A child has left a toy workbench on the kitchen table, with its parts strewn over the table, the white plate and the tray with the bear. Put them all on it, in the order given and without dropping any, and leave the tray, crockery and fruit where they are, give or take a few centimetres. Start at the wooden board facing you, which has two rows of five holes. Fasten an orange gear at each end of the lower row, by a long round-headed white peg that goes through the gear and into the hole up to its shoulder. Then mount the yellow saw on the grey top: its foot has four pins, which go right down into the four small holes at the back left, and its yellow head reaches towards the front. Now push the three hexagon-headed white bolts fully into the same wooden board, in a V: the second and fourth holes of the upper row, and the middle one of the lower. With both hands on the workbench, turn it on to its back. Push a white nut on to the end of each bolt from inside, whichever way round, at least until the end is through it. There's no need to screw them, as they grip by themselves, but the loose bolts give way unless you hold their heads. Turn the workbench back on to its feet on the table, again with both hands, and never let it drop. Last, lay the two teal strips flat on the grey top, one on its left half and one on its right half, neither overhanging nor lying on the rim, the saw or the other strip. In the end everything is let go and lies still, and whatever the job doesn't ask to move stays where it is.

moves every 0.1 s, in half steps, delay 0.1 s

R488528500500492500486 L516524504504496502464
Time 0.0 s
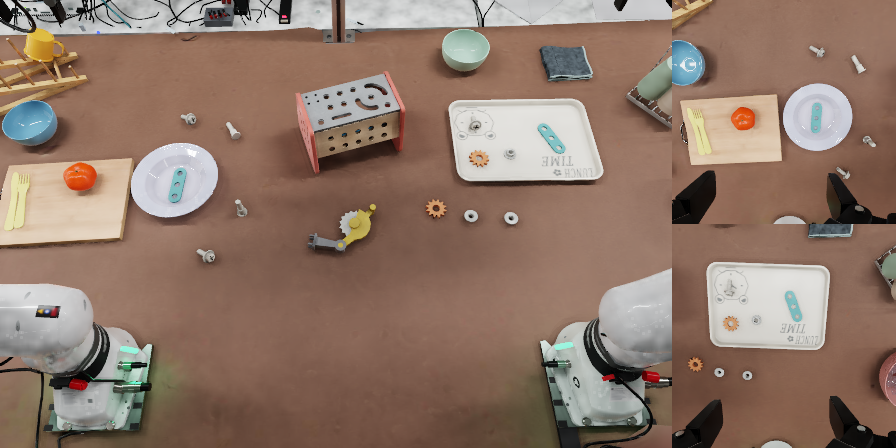C564 R633648427500600491600500507089e629596316 L365643420498600495600502497090e367595306

R474554500502484500486 L530548508508492502464
R462580498502476502487 L544570510512490504464
R468568494502480500500 L540560502510492502479
R466570488502478500500 L540560494512490504494
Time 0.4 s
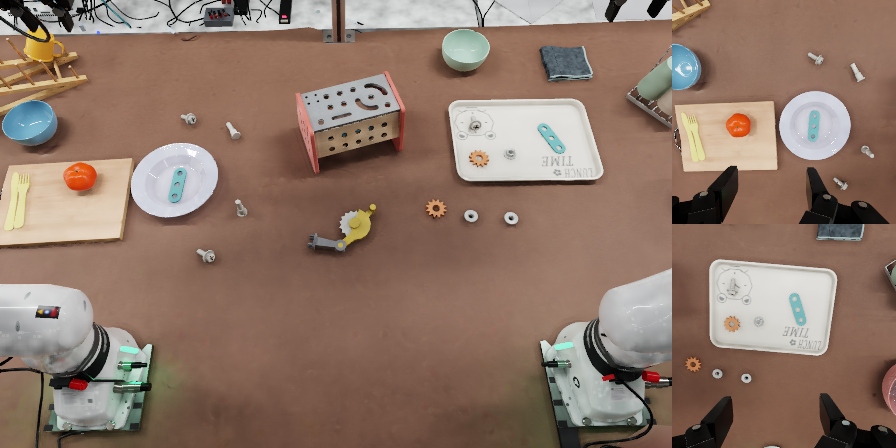C564 R631654428500600491599501511075e629596316 L367648423498600498600502500059e367595306

R466568486504476502500 L540558490516488504500
R462576484506472502500 L544564490518486506500
R470558482504478502500 L534552486514490506500
R468562480504478500500 L532554486514490506500
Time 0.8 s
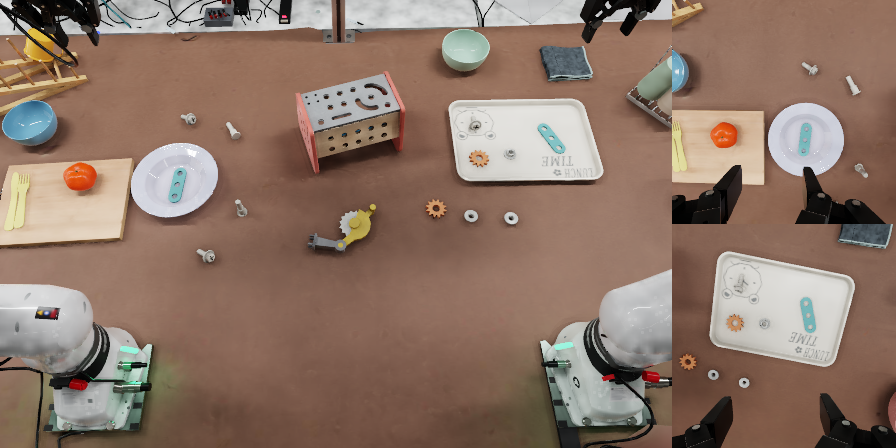C564 R625667429501600491597501523076e628596316 L375660426498600503600502505053e368594304

R468564480504476500500 L530556492516488508500
R462572482506474502500 L534566496518486508500
R472556482506478500500 L526552492514490508500
R470560482506478500500 L528554490514490508500
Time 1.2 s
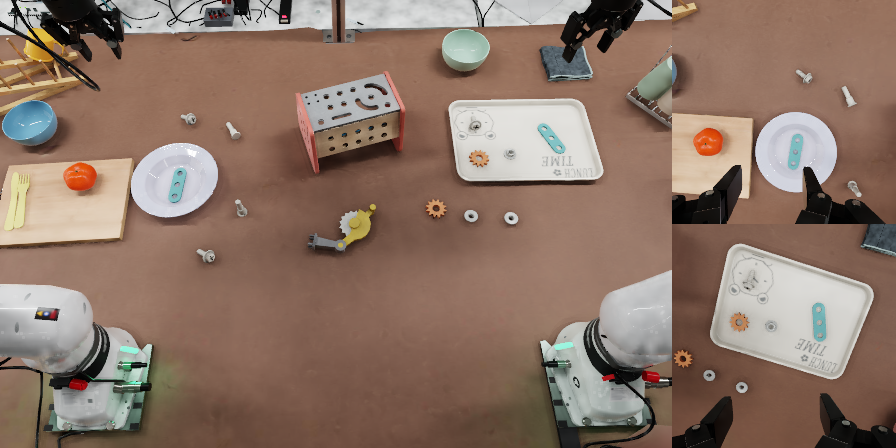C564 R620676429501600492595502532076e628596315 L381668427497600508599502510053e369594301

R468562482506476502500 L528554494516490508500
R464572484506472502500 L532560496518488510500
R472556482504478500500 L524546494514490508500
R470560484504478500500 L528550494514490508500
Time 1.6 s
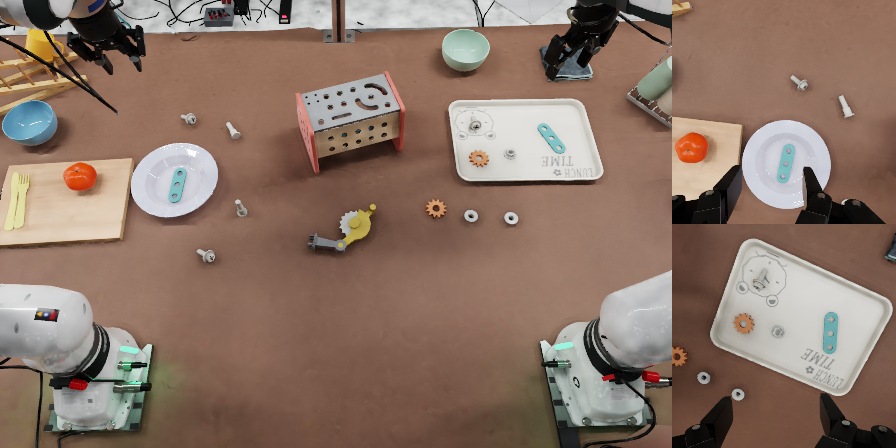C564 R615688428501600494590502544076e627596315 L388679428494599514599503516053e370594301

R468564488504476502500 L528552498516490508500
R464574492504472502500 L534562504518488508500
R470560494502478500500 L528550502514490508500
R468566496502478500500 L532556504514490508500
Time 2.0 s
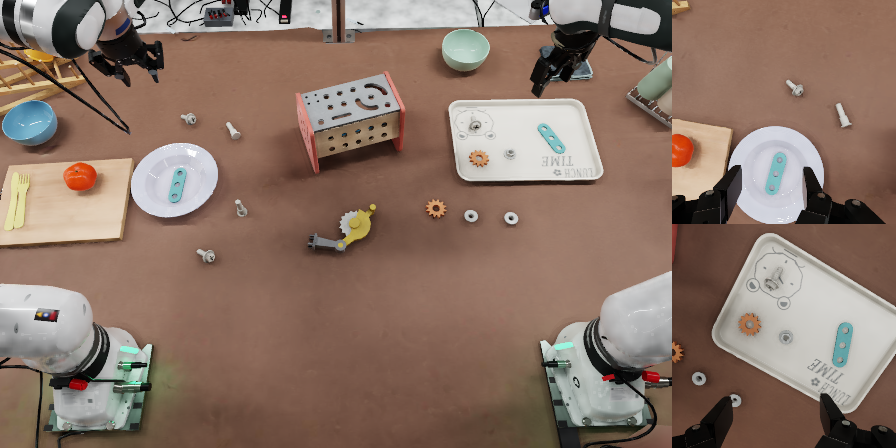C564 R610698426501600495585502553076e626596316 L393687428492598520598504521053e371594301

R466570498504476502500 L534560510516490508500
R462580498504474502500 L540570514516488506500
R470566496502480502500 L532558510512492504500
R468568496502478502500 L534560510512492504500
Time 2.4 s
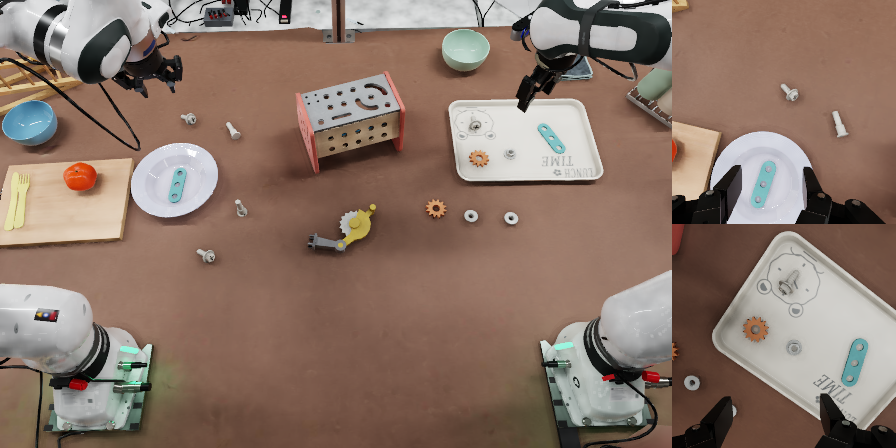C564 R605709426501600496578501562076e625597319 L399696428488596525596505526053e372594303

R464570498502476502500 L534562514514490506500
R460578498504474502500 L540568516518488506500
R466564496502480502500 L534556512514490504500
R466568496502478502500 L538560512512492502500
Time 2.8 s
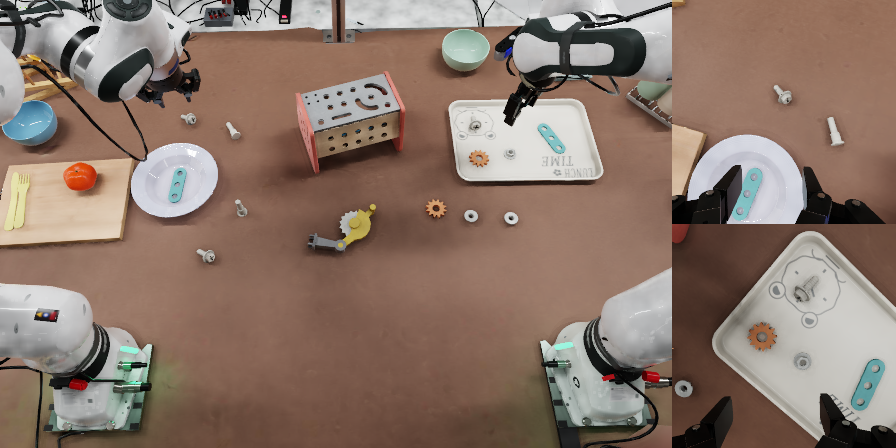C564 R601719426501600497571501570076e623599323 L404705430484594530595506531053e373595309

R464570498502476502500 L536560514514490504500
R460578498504472502500 L542568516516490504500
R468564498502478502500 L536556512512492502500
R468568496502478502500 L542560514512492502500
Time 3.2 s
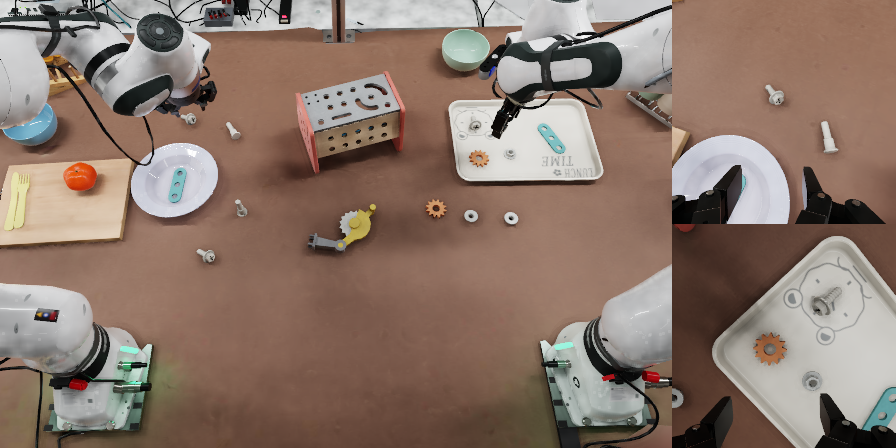C564 R595730426501600498563501578076e621601328 L409715431481592535593506537053e375597316

R466570498502476502500 L544560518514490502500
R462578498504474502500 L552564524516490502500
R468564498504480500500 L548550522512492500500
R480540498502486500500 L550556526512492500500
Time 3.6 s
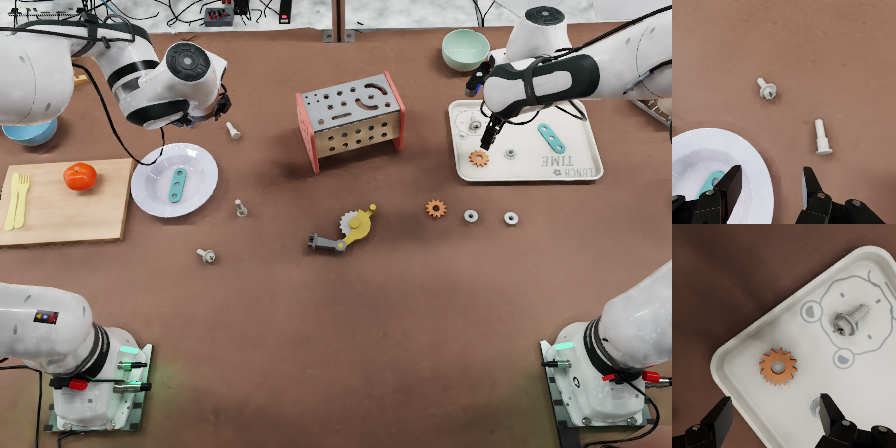C564 R590741425500600499554501584076e618604334 L415724431478589539591505541053e376599324

R492516500502492498500 L548560530514490502500
R500498502502494498500 L548564532516490504500
R502492504 L540552528514492504500
R502492504 L536546526512492504500
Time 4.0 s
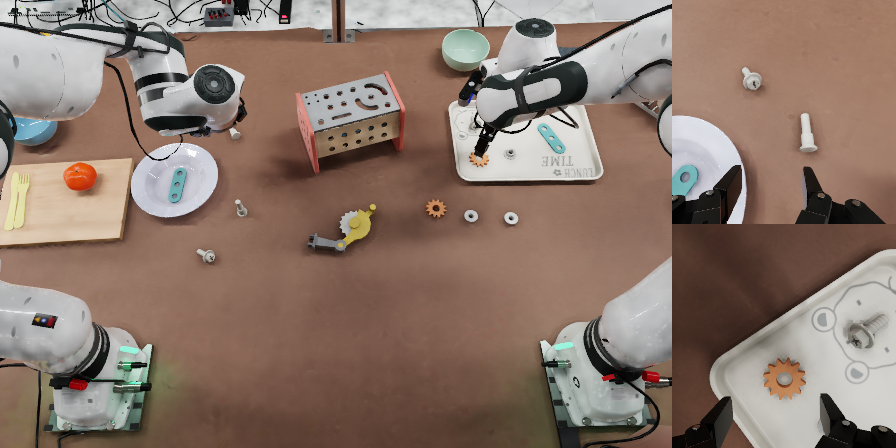C564 R588745425500600499552501585076e617605337 L421734432476587542589503545053e379603332

R502492504 L528538528512492504500
R502492502 L524530528512492504500
R500492502 L522526526512494504500
R500494500 L518520524510496504500
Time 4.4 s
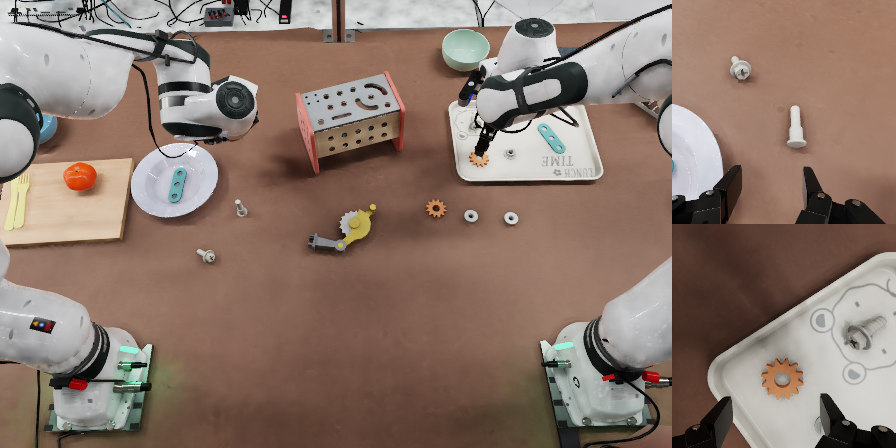C564 R589745425500600499551501586076e617605337 L425740433473586544587502548053e382607338

R500494498 L516516522510496504500
R500496498 L512512522510496502500
R500498496 L512510522510498502500
R500500496 L512512520508498502500
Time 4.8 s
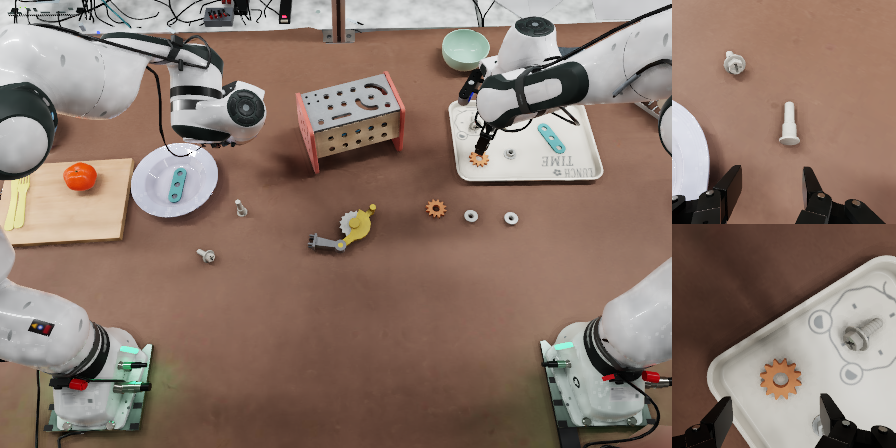C564 R589744426500600500550500586076e617605336 L428744434472584546586501551053e385610342

R502502494 L512510520508498504500
R502502494 L508506518508498504500
R502502494 L506502518508498502500
R502502494 L504498518506500502500
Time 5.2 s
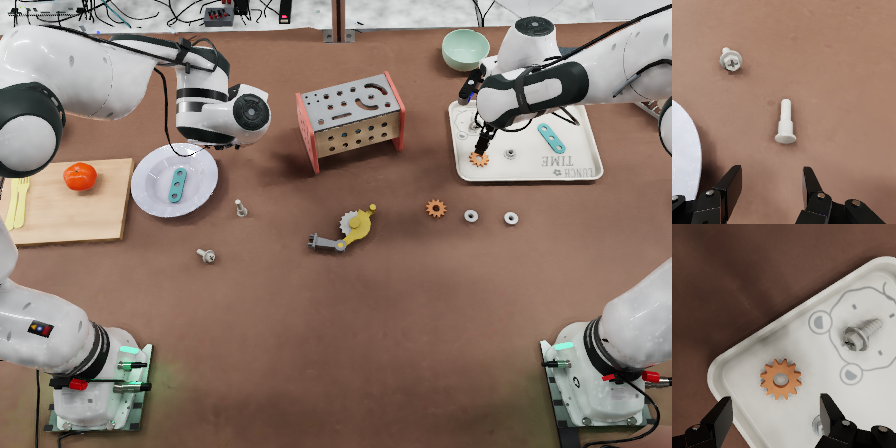C564 R588744426500600500550500586076e617605336 L429746434471584546586501551053e386611343

R502502496 L502494518506500502500
R502500496 L502494516506500502500
L502494516506500502500
L502496512
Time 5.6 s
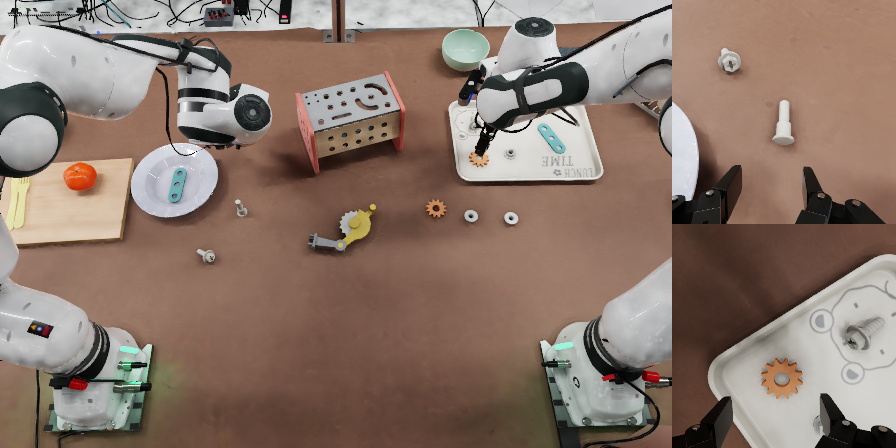C564 R589744425500600500550500586076e617605336 L429746435471583547586501552053e386612344

L502498508
L502500504
hold
hold
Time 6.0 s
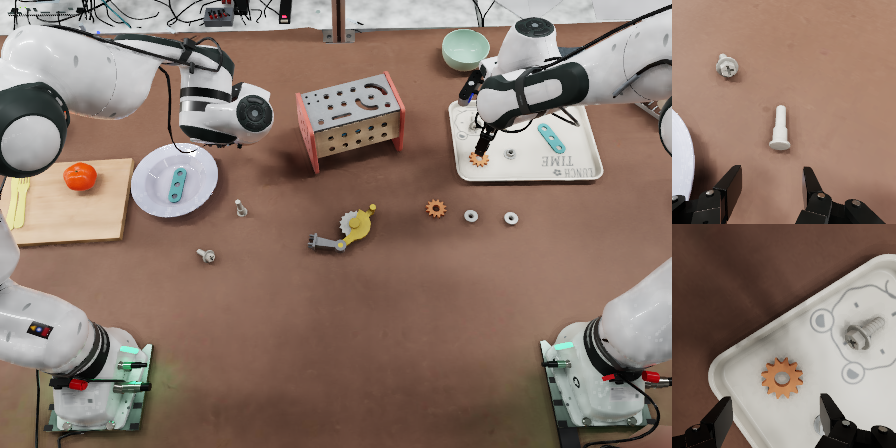C564 R589744425501600500550500586076e617605336 L430746437470582548586501552053e387612344

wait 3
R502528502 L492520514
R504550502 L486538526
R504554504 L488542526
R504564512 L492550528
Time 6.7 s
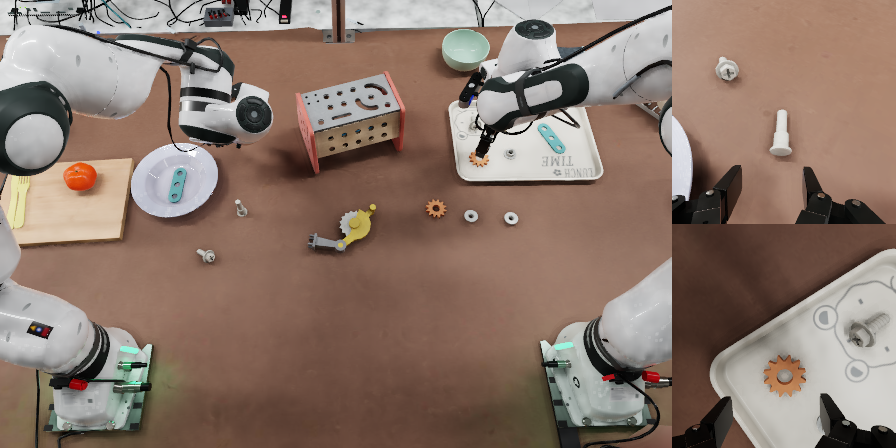C564 R589745424501600499550500586076e617605336 L428747438469582549586501552053e387613345

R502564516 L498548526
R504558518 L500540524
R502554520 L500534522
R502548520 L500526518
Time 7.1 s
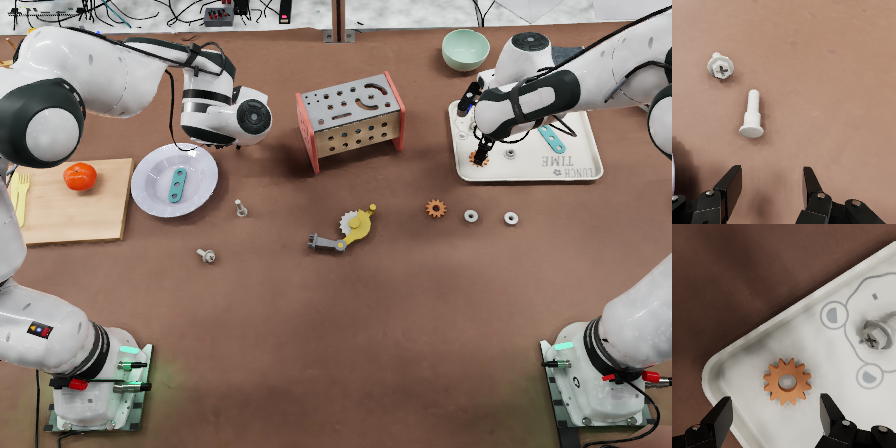C564 R589752423501600498550501586076e616608340 L426754442468582549585502552053e388618350

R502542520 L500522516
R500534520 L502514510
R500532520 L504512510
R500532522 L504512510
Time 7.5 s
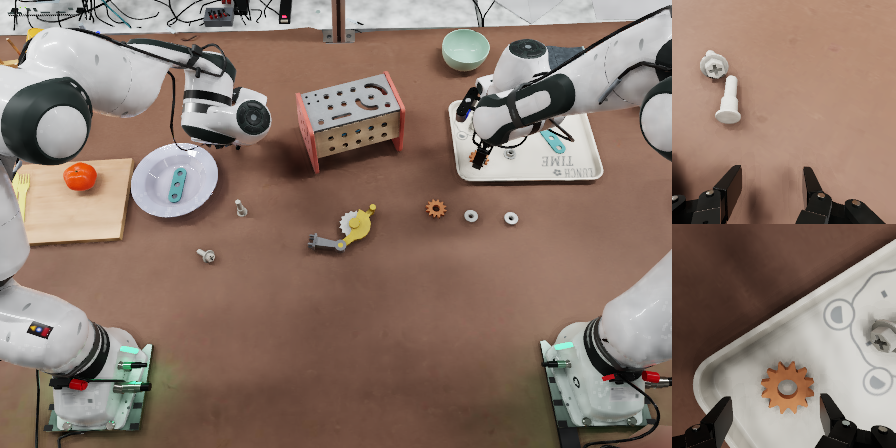C564 R590756423501600498550501586076e616609342 L425757444468581549585502552053e388620352

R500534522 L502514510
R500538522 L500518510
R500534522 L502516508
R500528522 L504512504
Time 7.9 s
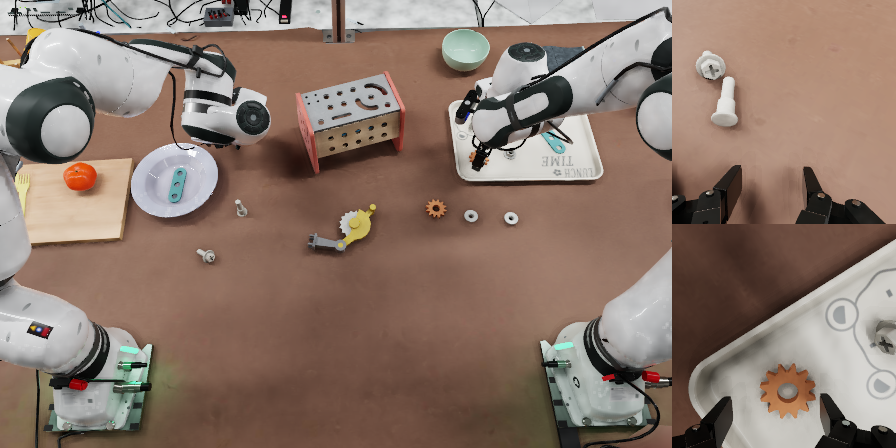C564 R590758423501600498550501586076e615610344 L424758445468581549585502552053e388621353

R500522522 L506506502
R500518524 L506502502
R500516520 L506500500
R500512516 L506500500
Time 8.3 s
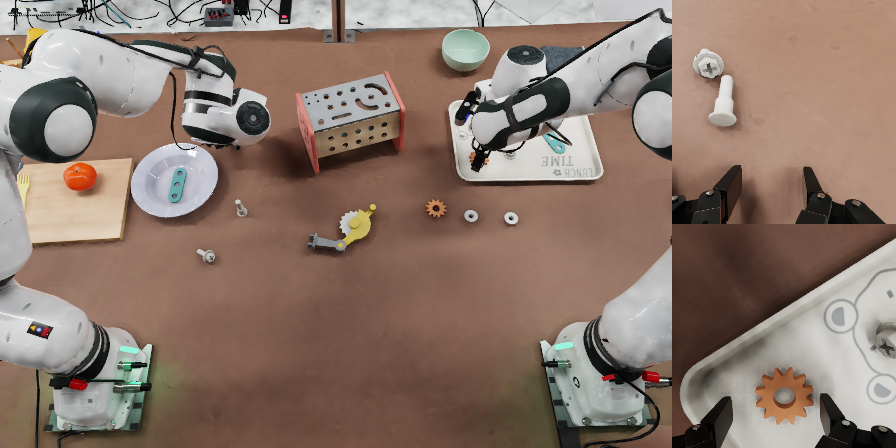C564 R590760423501600499550501587076e615611345 L424760446468581549585502552053e388622354

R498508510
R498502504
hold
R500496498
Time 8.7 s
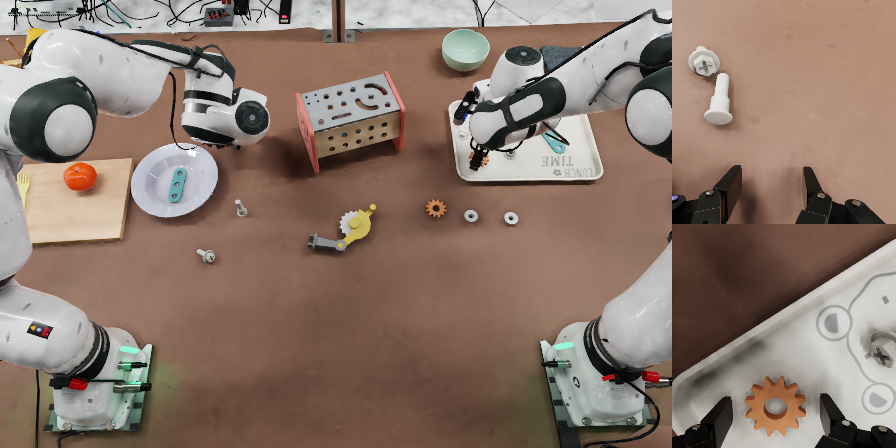C564 R590762426501600500550500586076e615613347 L425760446470582549586501552053e388622354

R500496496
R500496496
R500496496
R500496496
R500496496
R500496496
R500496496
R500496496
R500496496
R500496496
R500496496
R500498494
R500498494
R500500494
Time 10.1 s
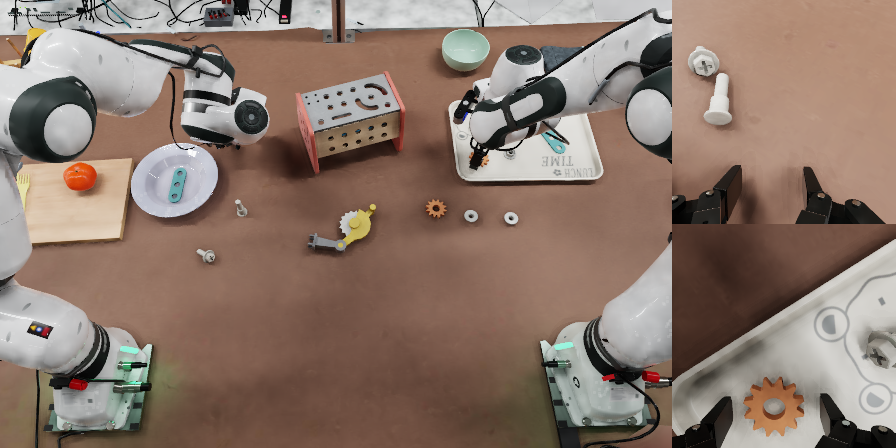C564 R589762426500600500550500586076e615613347 L425760446470582549586500552053e388622354

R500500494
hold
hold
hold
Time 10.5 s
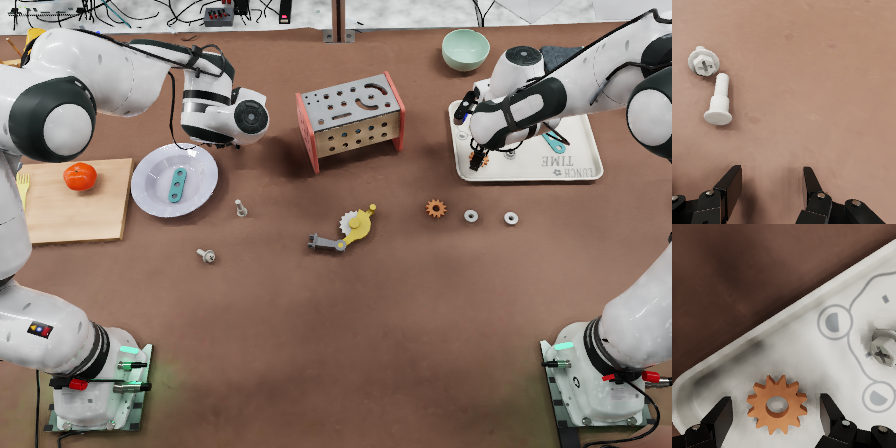C564 R589762425501600500550500586076e615613347 L425760446470582549586500552053e388622354

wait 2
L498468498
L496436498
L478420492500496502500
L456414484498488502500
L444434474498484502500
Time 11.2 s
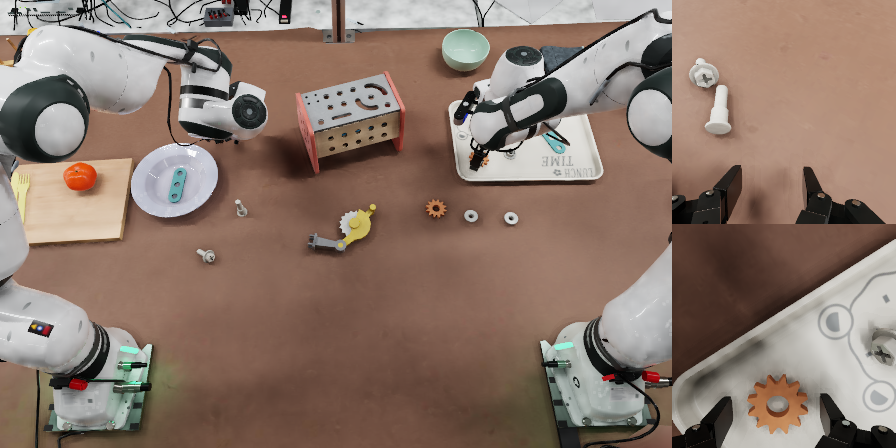C564 R589761425501600500550500586076e615612347 L425754447471582550586500551053e386619352

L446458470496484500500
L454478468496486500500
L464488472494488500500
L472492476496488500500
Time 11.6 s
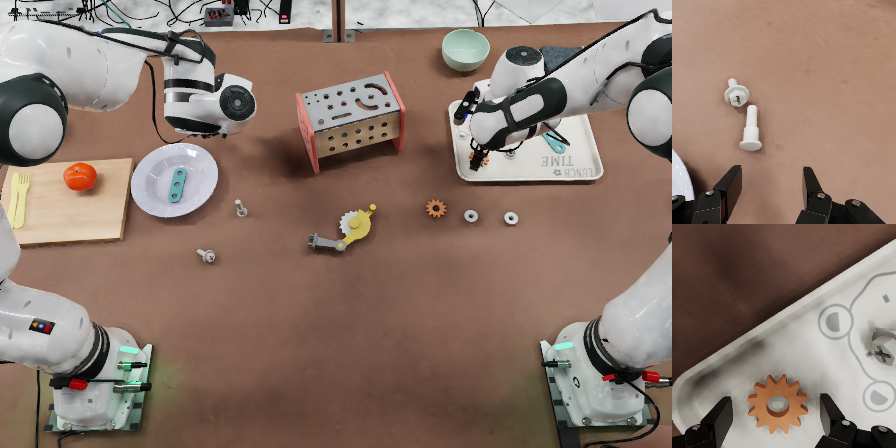C564 R589761425501600500550500586076e615612347 L417747445468581549583500555053e383614348

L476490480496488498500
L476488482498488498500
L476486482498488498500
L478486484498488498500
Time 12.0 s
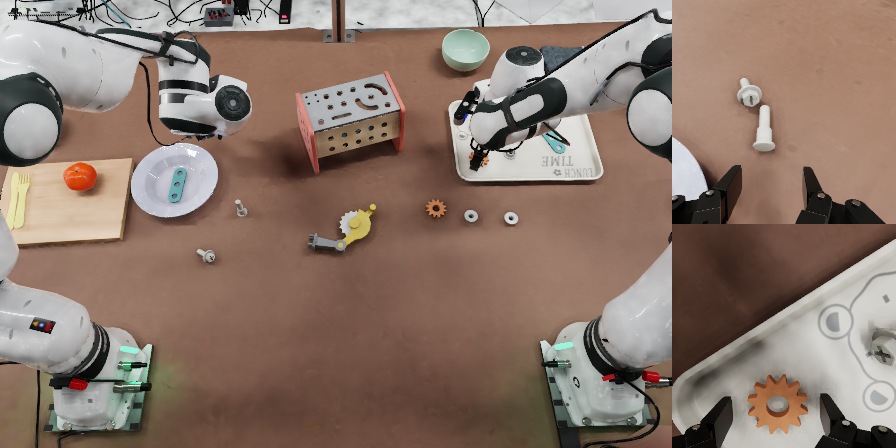C564 R589761425501600500550500586076e615612347 L415748444467582547582501557053e383613347

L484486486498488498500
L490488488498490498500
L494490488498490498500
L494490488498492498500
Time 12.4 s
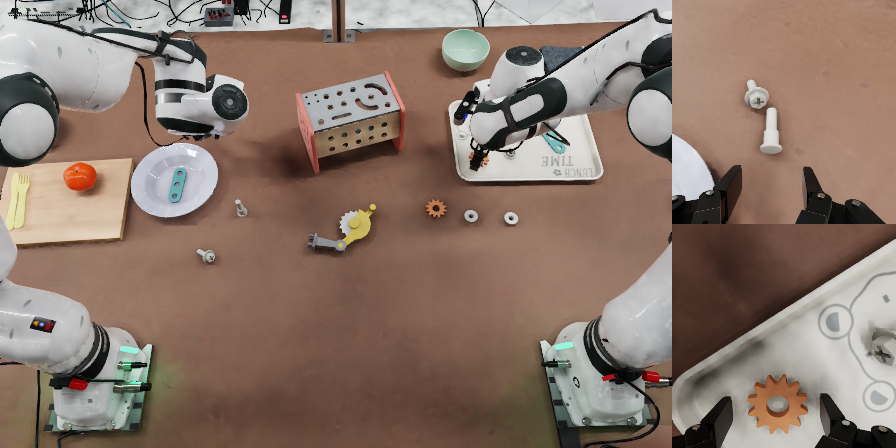C564 R589761425501600500550500586076e615612347 L413747444466582547581501558053e382613346

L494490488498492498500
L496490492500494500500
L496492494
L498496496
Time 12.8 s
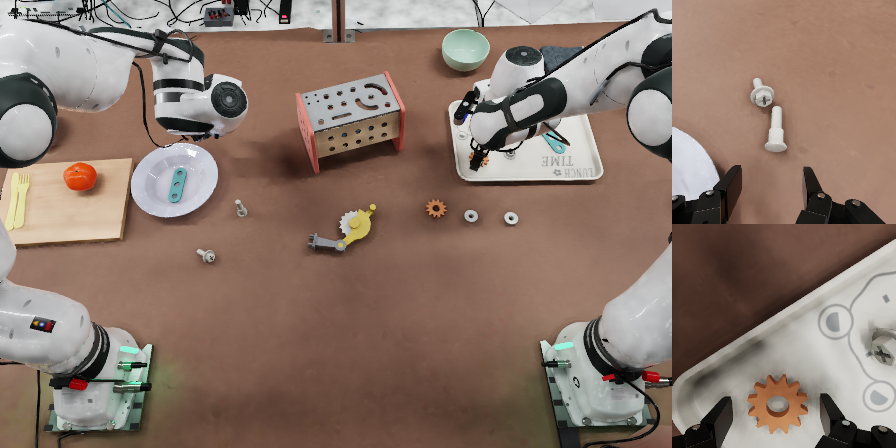C564 R589761425501600500550500586076e615612347 L412746442465582545579500561053e382612345

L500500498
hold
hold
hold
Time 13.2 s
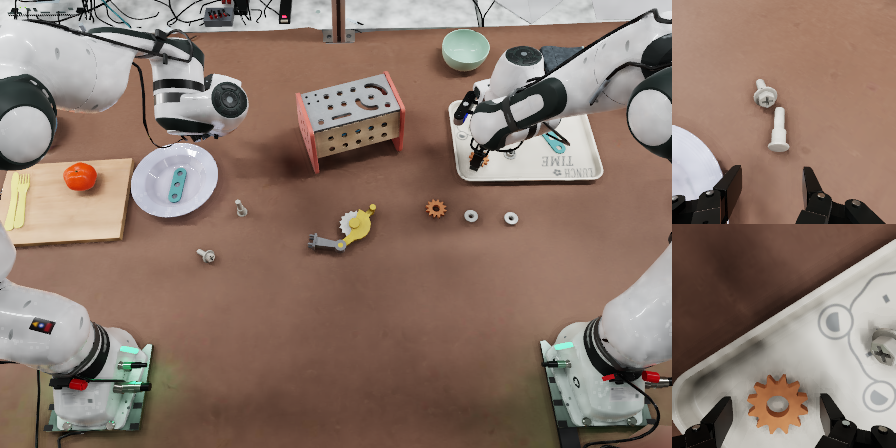C564 R589761425501600500550500586076e615612347 L412746442465582545579501561053e382611345

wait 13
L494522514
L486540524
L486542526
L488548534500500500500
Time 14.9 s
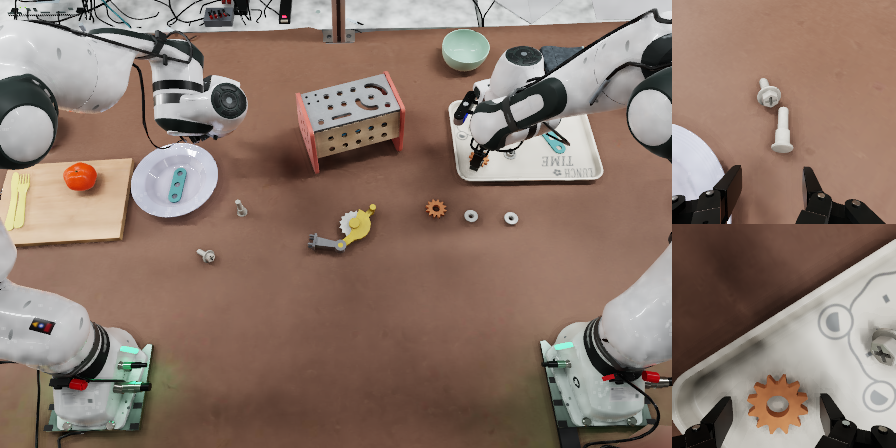C564 R589761425501600500550500586076e615612347 L410748442464582544578501562053e382612346

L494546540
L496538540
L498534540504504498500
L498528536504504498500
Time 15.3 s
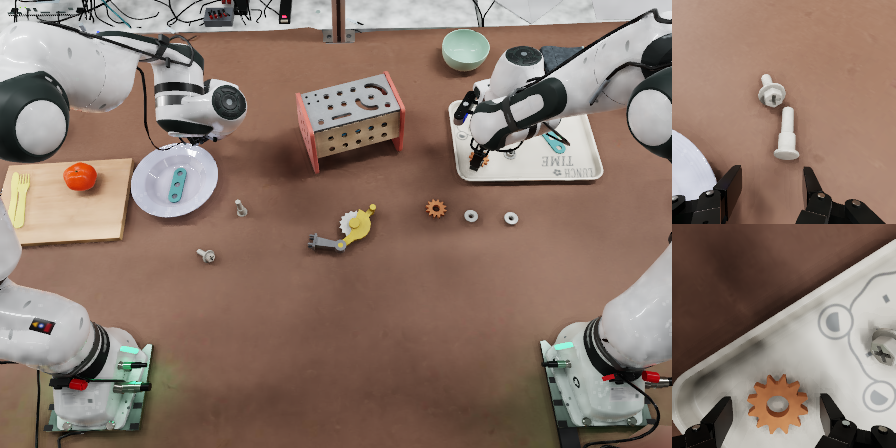C564 R589761425501600500550500586076e615612347 L407754444462583542577503564053e383616350

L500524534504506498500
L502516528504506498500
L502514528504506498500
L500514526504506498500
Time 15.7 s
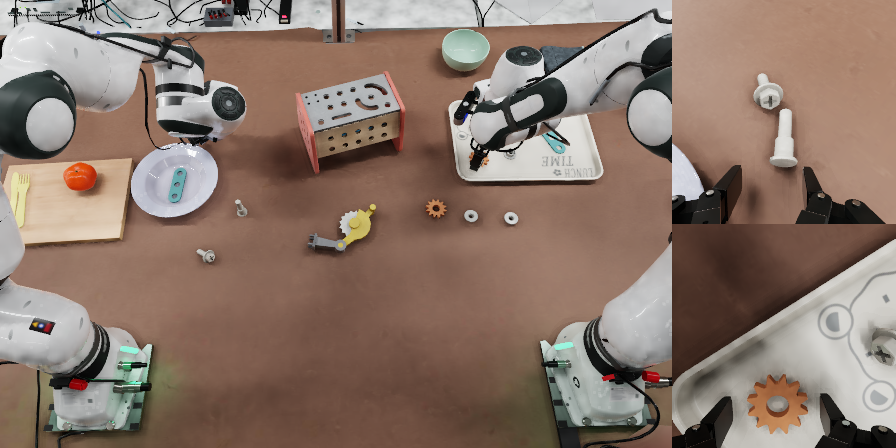C564 R589761425501600500550500586076e615612347 L406757446463583542577503564053e383618352

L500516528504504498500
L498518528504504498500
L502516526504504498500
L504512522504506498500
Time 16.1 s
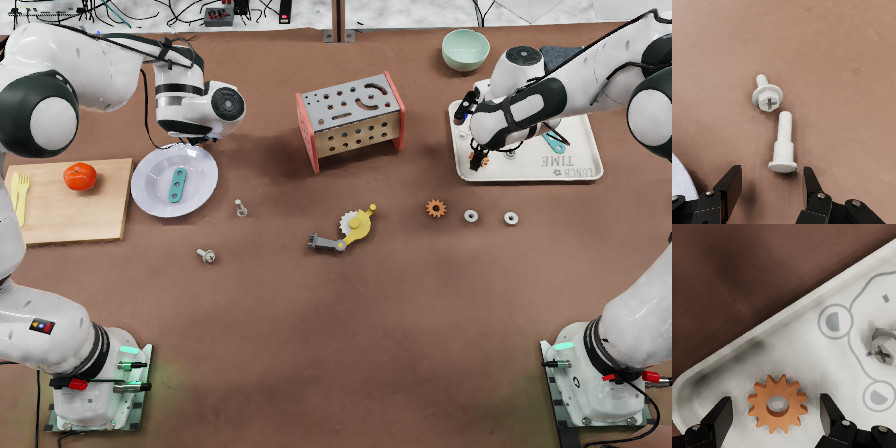C564 R590761425501600500550500586076e615612347 L406758447462583542577503564053e383619353

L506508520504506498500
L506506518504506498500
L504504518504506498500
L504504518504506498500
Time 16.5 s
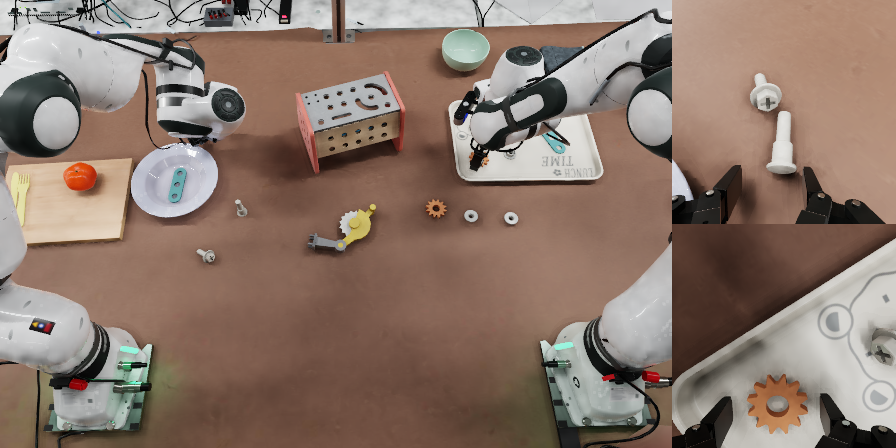C564 R590761425501600500550500586076e615612347 L406759448463582543577502563053e383620354

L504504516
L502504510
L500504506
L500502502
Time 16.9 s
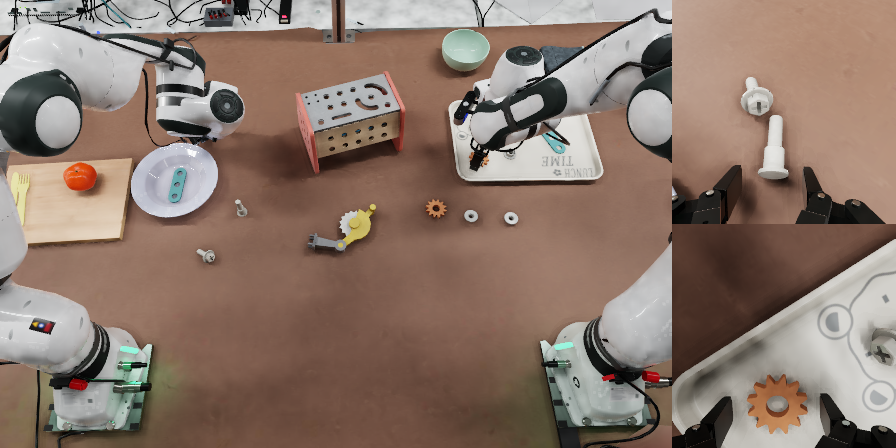C564 R589761425501600500550500586076e615612347 L406760450464582544579501562053e383621355

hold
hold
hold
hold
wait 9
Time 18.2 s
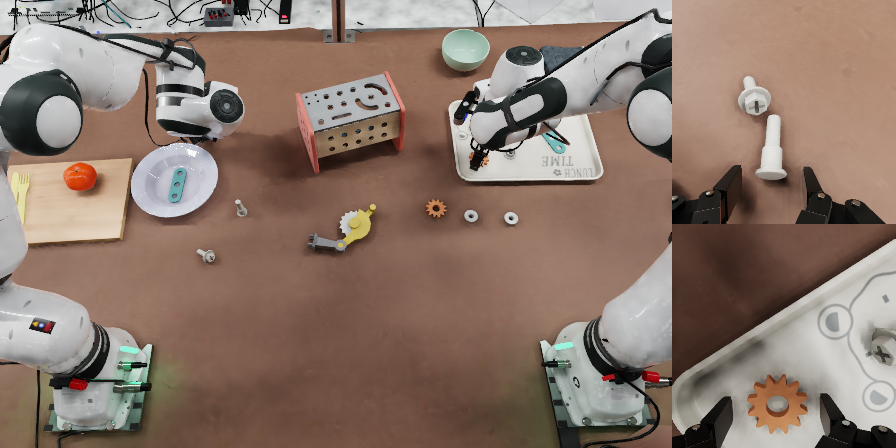C564 R590761425501600500550500586076e615612347 L406760450465582545579501562053e383621355

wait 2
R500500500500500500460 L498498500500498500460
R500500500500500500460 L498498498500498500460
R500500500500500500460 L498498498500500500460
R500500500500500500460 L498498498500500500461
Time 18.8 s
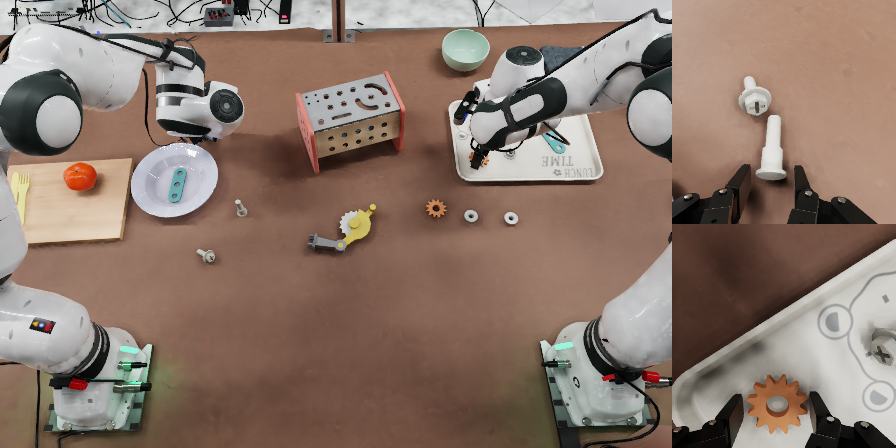C564 R590761425501600500550500586059e615612347 L406760450465582545579500562038e383621355

R500500500500500500460 L498498498500500500476
R500500500500500500460 L498498498500500500476
R500500500500500500460 L500498498500500500476
hold
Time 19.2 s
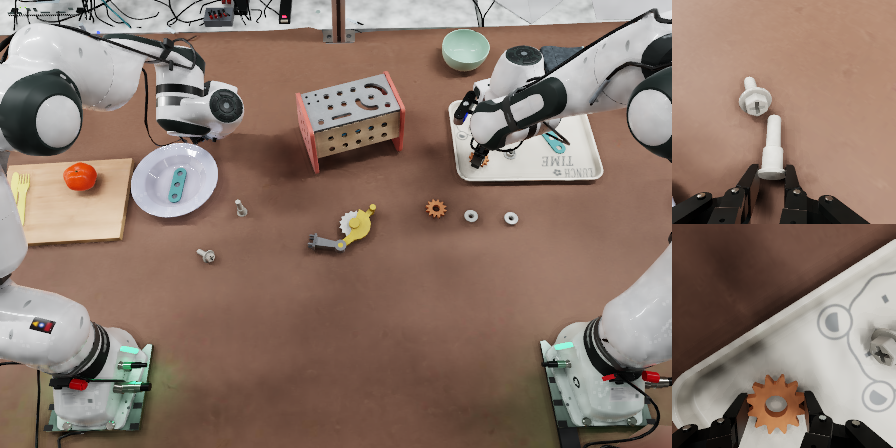C564 R590761425501600500550500586051e615612346 L406760450465582545579500562024e383621355

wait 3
R498460500498502500490 L502458494
R498420498 L506418490
R488412492490510498490 L526414468500506502490
R480418484484516496490 L540426444500512502490
R476440478482520496490 L546452428498514502490
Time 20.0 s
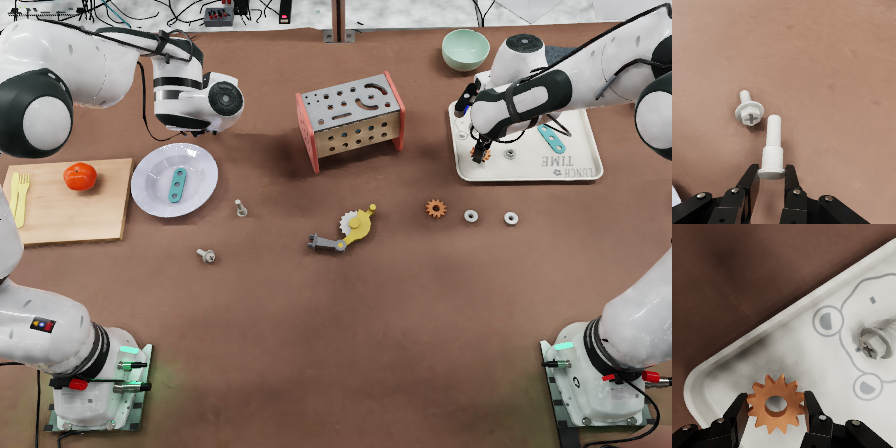C564 R589754425502600496552502585051e615610344 L409751451466581548580498560024e382617351

R468462478480520496490 L552476418498514504490
R464478478478522496490 L556488418498516504490
R460484478476524496490 L560490420502516504490
R454488482476524496490 L564488424504518502490
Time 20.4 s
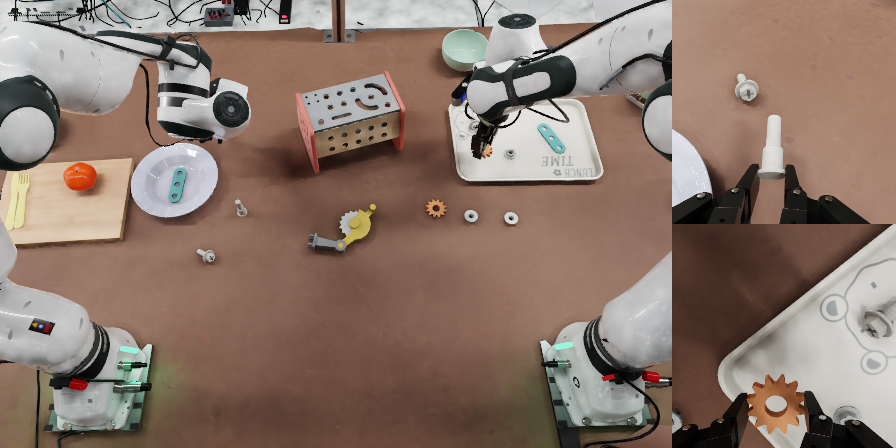C564 R588747422505599487560507580051e616609341 L417747442469581550584498555024e383612345

R450492484476524496490 L564484426506518502490
R446494484474526496490 L564482428506518502490
R446496484474526496490 L564480430506518502490
R446494486474526498490 L564478432506518504490
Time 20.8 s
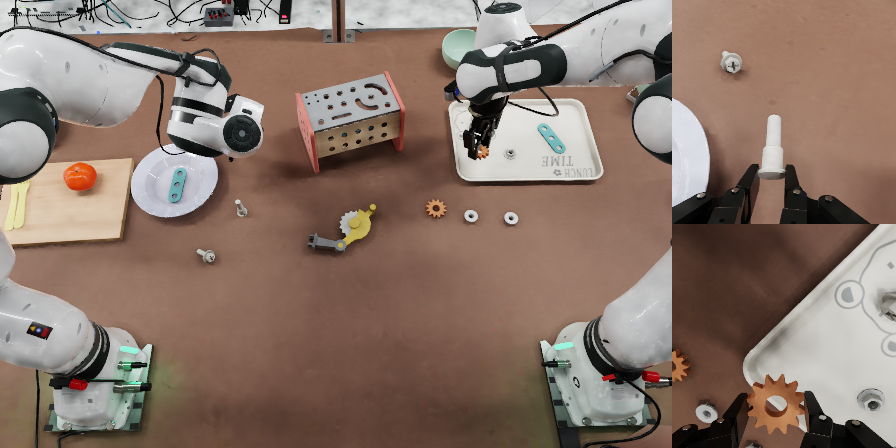C564 R584744419508596474569513571051e614610343 L428746431474580554589498546024e385609340

R446494486474524498490 L566478434508518504490
R446494486474524498490 L566478434508518502490
R444494486474526498490 L568480434508518502490
R444494486474526498490 L568480436508520502490
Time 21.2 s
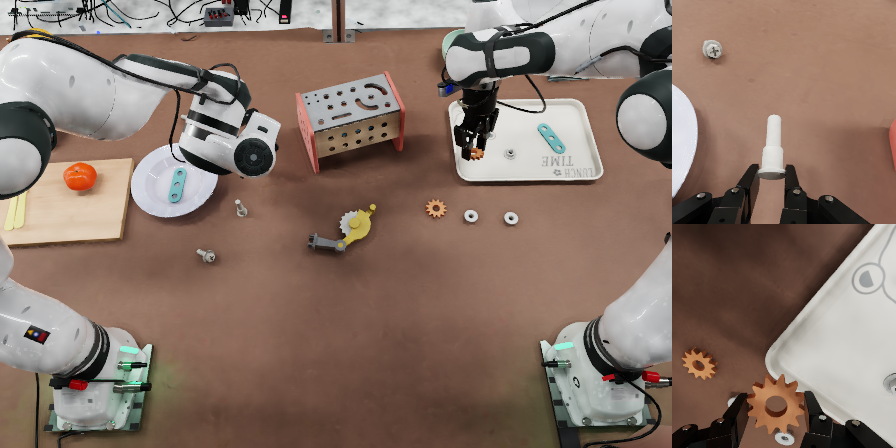C564 R579741415508591460579519558050e612614348 L440743420480579558593497536024e388607335

R444494486474526496490 L568480438508520502490
R444492486474524496490 L570480440508520502490
R442492486474524496490 L570480440508520502490
R440492486474524498490 L572478440508520502490
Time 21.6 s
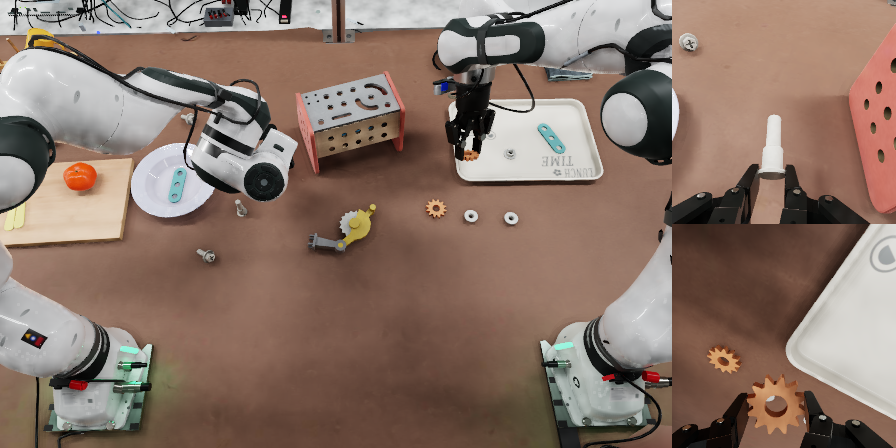C564 R575738412506585448586522545050e610619353 L452741411486577562597497525024e390605331

R440492484474526498490 L574478442508520502490
R442494484474526498490 L574478442508522500490
R442494484474526498490 L576478444508522500490
R442492486474526498490 L576480446508522500490
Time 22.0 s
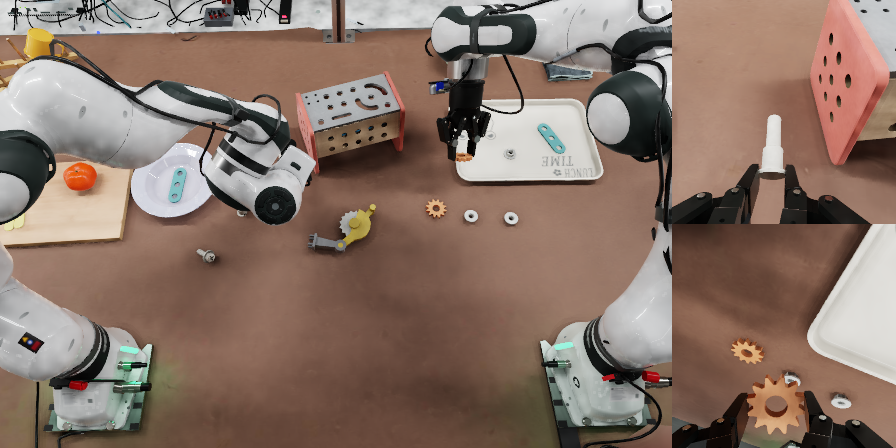C564 R570736409502578437592523532050e608624357 L464739402493575566599496514024e393605327

R444492486474526496490 L576478448508522502490
R444490486474526496490 L580478450510522500490
R444490488474526498490 L586478452510524500490
R446490488474526498490 L590476454510524500490
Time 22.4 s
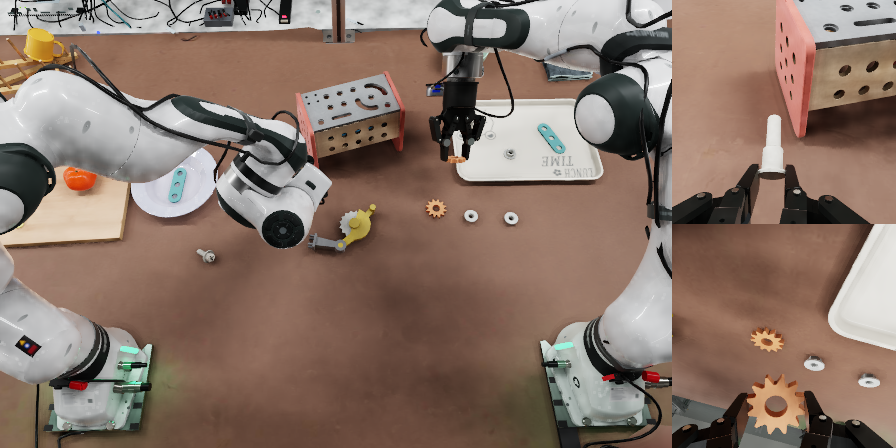C564 R565733406497569428596522517050e607629360 L474737393501573569600497502024e395604325

R446490488474526498490 L596478459508524500490
R448490488474526498490 L598478461508524500490
R446490488474526498490 L600482463508526500490
R446490486472526498490 L602488465506528502490
